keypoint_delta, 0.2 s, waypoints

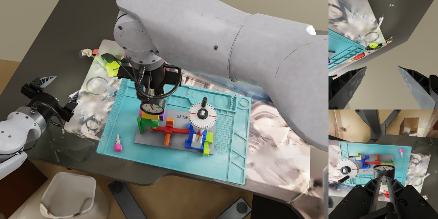R -30 553 340, 1 100 2, -99 1 16, 11. L -281 617 417, 26 40 88, -81 -41 42, 74. Camera 790, 0 88 48, 100 0 0

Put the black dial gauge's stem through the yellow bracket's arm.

R500501500489500501511500498 L500500500500500500500501500
